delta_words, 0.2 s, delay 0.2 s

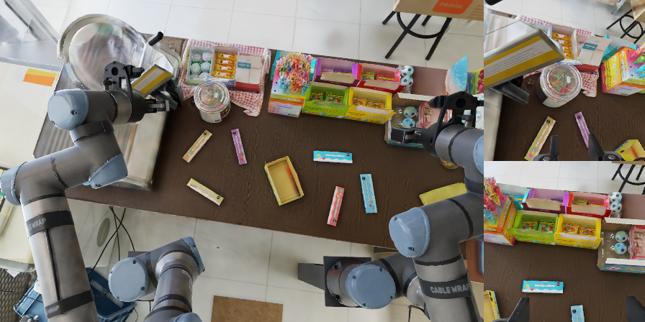R 413 782 302, 1 87 49, 100 1 -4, 88. L -232 825 397, 33 84 43, 94 -30 -12, 32. Camera 1203, -1 96 28, 100 1 0

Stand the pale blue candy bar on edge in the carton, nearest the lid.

L right 190 down 43 near 2 tipnear 9 cw 7 tipright 14 open 1
